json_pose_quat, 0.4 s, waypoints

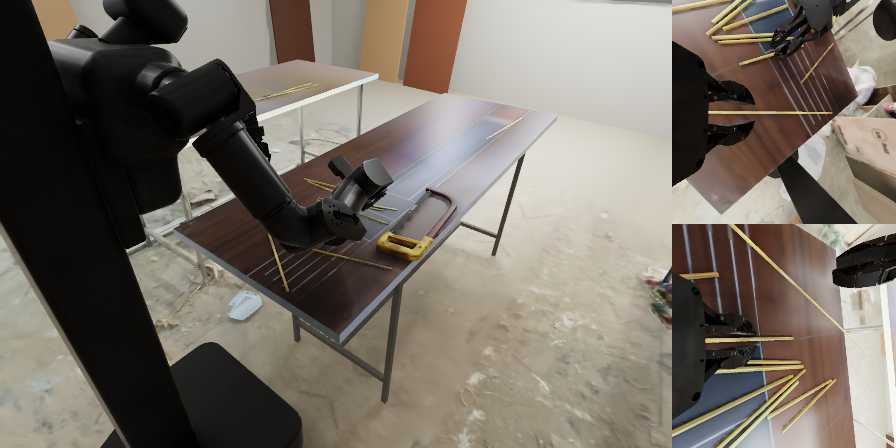R 437 -163 24, 5 61 -79, 100 -10 -1, 19. L 318 16 113, -24 -37 -90, -84 54 0, 30. Camera -363 -824 714, 65 52 -56, 63 -78 0
{"right": {"position": [0.437, -0.163, 0.024], "rotation": [0.222, -0.702, -0.634, -0.239], "gripper": 0.019}, "left": {"position": [0.318, 0.016, 0.113], "rotation": [0.196, 0.466, -0.856, 0.107], "gripper": 0.030}}

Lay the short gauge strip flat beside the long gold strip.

{"right": {"position": [0.416, -0.201, 0.053], "rotation": [0.210, -0.676, -0.672, -0.219], "gripper": 0.028}, "left": {"position": [0.317, 0.016, 0.113], "rotation": [0.195, 0.466, -0.856, 0.107]}}
